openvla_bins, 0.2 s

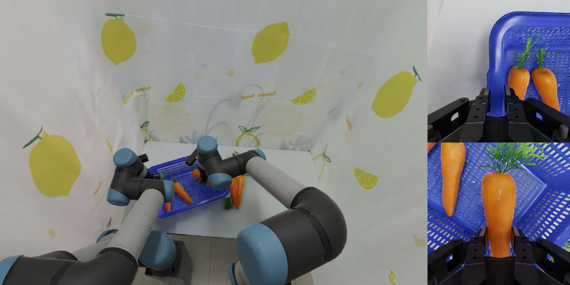R -33 171 1065, -3 57 82, 55 -68 49, 30. L -290 205 1054, 11 53 84, 93 -34 9, 17. Camera 1089, 2 -57 -82

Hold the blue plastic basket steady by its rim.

121 135 135 129 123 122 0 128 128 128 128 128 128 0
